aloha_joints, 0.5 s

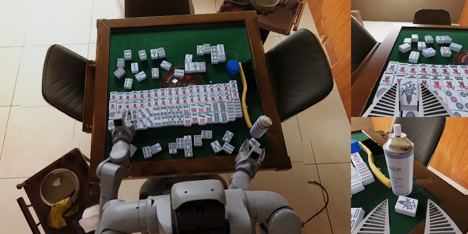R joints -115 10 -13 -162 9 -39 -42, 285 -327 65, 63 -47 -62, -60 -80 0, 72. L joints 76 16 -9 -150 -43 65 31, 489 273 93, 82 6 -56, 7 -100 0, 36. Camera -36 54 1284, 38 -2 -93, -7 -100 -1
[1.329, 0.279, -0.158, -2.620, -0.748, 1.135, 0.546, 0.30, -2.006, 0.167, -0.225, -2.829, 0.158, -0.673, -0.736, 0.60]

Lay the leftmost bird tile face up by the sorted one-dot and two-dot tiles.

[1.822, 0.381, -0.322, -2.686, -0.670, 0.765, 0.311, 0.19, -2.006, 0.167, -0.225, -2.829, 0.158, -0.673, -0.736, 0.60]
